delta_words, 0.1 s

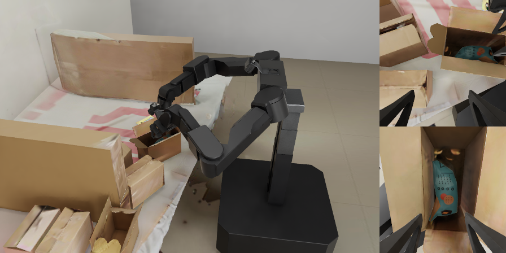R -129 1032 1530, -8 98 -18, -68 8 73, 62. L -138 951 1344, -40 85 35, 66 0 75, 78. Camera 1220, 0 56 83, 100 0 0

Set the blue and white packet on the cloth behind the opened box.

R right 1 down 22 away 2 tipaway 0 close 1 L open 2
